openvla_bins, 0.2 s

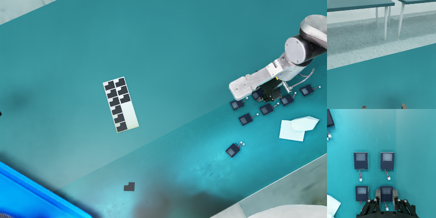R 260 -44 1011, -18 35 92, -44 -86 24, 23. L -425 6 852, -13 -62 77, 98 -17 3, 69. Camera 976, 0 -28 -96

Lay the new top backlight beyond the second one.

128 128 128 128 128 128 139 128 128 128 128 128 128 255
